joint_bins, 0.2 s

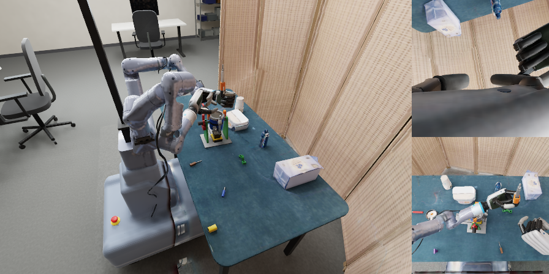R joints 76 -38 -63 -126 -107 115 -80, 348 -214 407, 86 -9 -50, 20 96 18, 27, tips -8 108 110, -24 133 133, -28 82 82, -48 88 81, -64 89 70. L joints -88 -89 -7 -64 82 58 -123, 404 -148 431, -59 -57 57, 72 -69 5, 23, tips -17 108 104, -2 130 135, 8 89 66, 27 85 67, 45 85 61. Camera 66 -923 873, 24 73 -65, 95 -32 -1

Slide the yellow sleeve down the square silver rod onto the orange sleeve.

88 113 154 128 124 133 109 87 128 128 129 128 129 128 128 128 128 128 128 128 128 128 128 128 128 128 128 128 128 128 0 128 128 128 128 128 128 128 128 128 128 128 128 128 128 128
